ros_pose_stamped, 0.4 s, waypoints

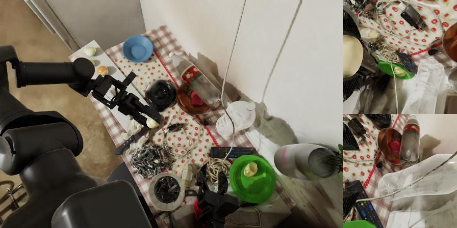R 336 -55 183, 61 57 -55, 54 -81 -25, 65. L 256 229 200, 38 -80 -46, 51 -24 83, 58. Camera 194 23 1063, 15 22 -96, 82 -57 0
right_pose: {position: {x: 0.3358, y: -0.0552, z: 0.1829}, orientation: {x: -0.857, y: -0.197, z: -0.410, w: 0.241}}
right_gripper: {position: 0.0652}
left_pose: {position: {x: 0.2559, y: 0.2289, z: 0.2000}, orientation: {x: 0.786, y: 0.337, z: 0.020, w: 0.518}}
left_gripper: {position: 0.0577}

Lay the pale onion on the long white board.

right_pose: {position: {x: 0.4203, y: -0.1545, z: 0.1314}, orientation: {x: -0.913, y: -0.146, z: -0.359, w: 0.131}}
right_gripper: {position: 0.0644}
left_pose: {position: {x: 0.2205, y: 0.3521, z: 0.1790}, orientation: {x: 0.854, y: 0.405, z: 0.085, w: 0.314}}
left_gripper: {position: 0.0174}
